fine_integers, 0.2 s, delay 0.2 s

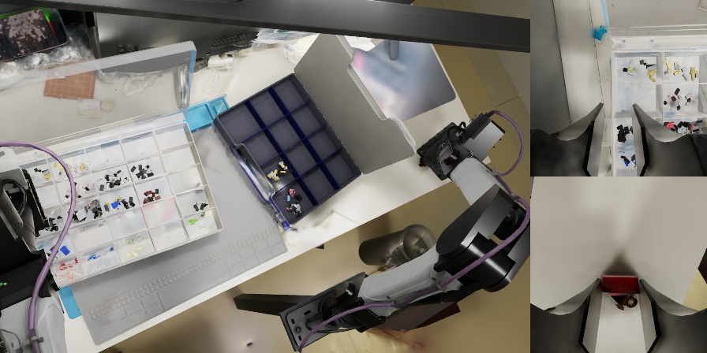R 210 -614 19, 19 -59 -79, -95 -32 1, 37. L 411 238 109, 74 -5 -67, -7 -100 -1, 28. Camera 209 135 936, 10 -35 -93, -39 -88 28
20967,-61395,1941,21512,-15471,7413,3713,41106,23810,10881,28462,-1126,12727,2791

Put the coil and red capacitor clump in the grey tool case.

19989,-56237,9153,22559,-14364,9412,0,41123,23797,10909,28446,-1130,12748,2838
